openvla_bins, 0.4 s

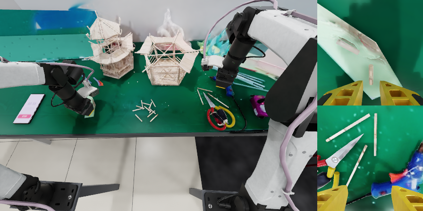R 260 -107 548, 1 48 88, 33 -83 45, 46. L -326 27 589, 3 51 86, 92 33 -23, 17. Camera 528, -3 -50 -86

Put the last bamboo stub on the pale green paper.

128 128 128 128 128 128 127 138 105 103 152 132 128 48
